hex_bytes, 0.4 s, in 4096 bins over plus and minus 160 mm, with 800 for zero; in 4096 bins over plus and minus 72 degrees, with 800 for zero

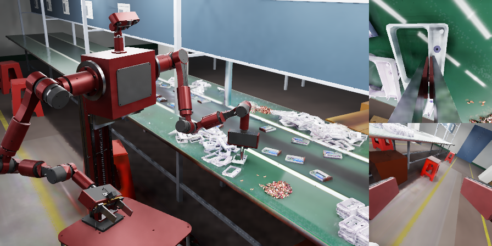R -232 777 1148, 76 36 -54, -44 -31 -84, 92. L 309 850 1794, -1 100 1, 94 1 -34, 1. Base. Camera 880, 0 34 94, 100 0 0

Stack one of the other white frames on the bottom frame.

8008008008008008000136367EB6DA7F57FF854FFF800800800
